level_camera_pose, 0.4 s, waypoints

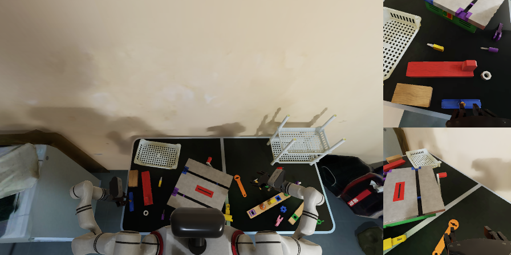R 358 1177 355, -52 71 47, 63 -6 78, 63. L -367 1241 251, 34 94 8, 21 1 -98, 20. Camera 1329, 0 87 50, 100 0 0
R589794339448571547563494578063 L408810313534594508521501402020

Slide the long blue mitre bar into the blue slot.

L410820314534594507520500402019
